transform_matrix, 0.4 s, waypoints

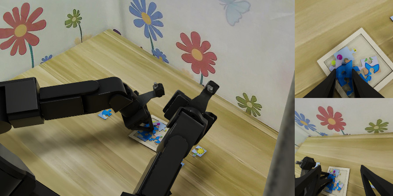R 581 -125 154, 74 52 -43, 33 -83 -44, 70. L 554 3 19, 48 -25 -84, -48 -87 -1, 27. Camera -126 -697 987, 52 54 -66, 72 -69 0
right matrix: 0.585 0.335 0.739 0.581 -0.182 -0.834 0.522 -0.125 0.790 -0.439 -0.427 0.154; gripper: 0.070
left matrix: 0.733 -0.484 0.478 0.554 -0.412 -0.875 -0.254 0.003 0.542 -0.011 -0.841 0.019; gripper: 0.027

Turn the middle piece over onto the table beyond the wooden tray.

right matrix: 0.585 0.335 0.739 0.581 -0.181 -0.834 0.522 -0.125 0.790 -0.439 -0.427 0.154
left matrix: 0.728 -0.478 0.492 0.561 -0.404 -0.878 -0.255 0.005 0.554 -0.013 -0.833 0.027; gripper: 0.025
